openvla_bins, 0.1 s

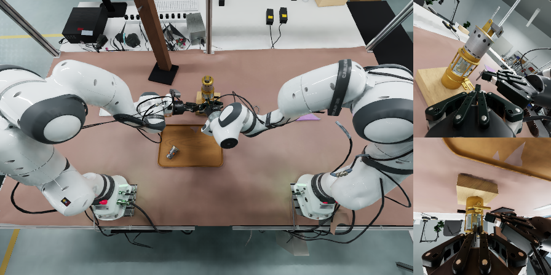R 4 -199 884, -25 -64 73, -96 27 -9, 9. L -22 -173 911, 93 -11 35, 36 41 -84, 0. Camera 935, -1 -35 -94

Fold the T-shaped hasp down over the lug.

128 129 130 128 128 128 0 128 128 128 128 128 128 0
